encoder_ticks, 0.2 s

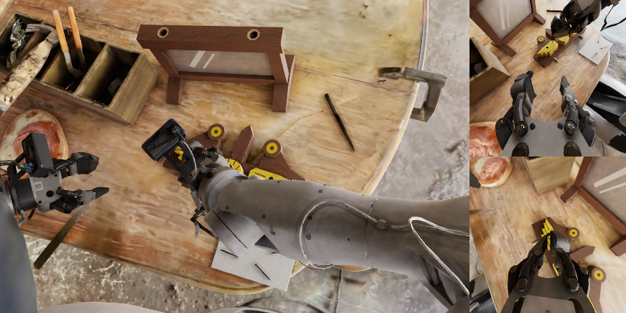R joints -10 -77 -24 -94 -7 29 5, 382 172 96, 44 71 -55, 85 -53 -1, 4. L joints 13 8 31 -111 44 -19 26, 296 316 133, 56 -67 -49, -77 -64 0, 49. Camera 179 -161 851, 26 30 -92, 27 -94 -23
1932,1170,1771,979,1968,2382,2107,4,2198,2144,2396,789,2548,1829,2347,49

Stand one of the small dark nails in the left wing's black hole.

1907,1166,1771,1003,1953,2378,2066,0,2198,2144,2396,789,2548,1829,2347,50
